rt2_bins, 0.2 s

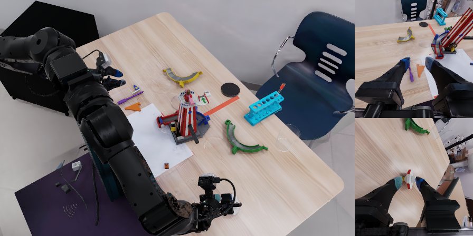R 258 -341 82, 74 18 -65, 60 -61 52, 31. L 207 226 162, 87 -23 -42, -25 -97 3, 35. Camera -98 -572 1094, 33 47 -82, 83 -56 1

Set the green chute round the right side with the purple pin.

0 143 144 128 134 128 118 169 118 130 115 128 142 136 158
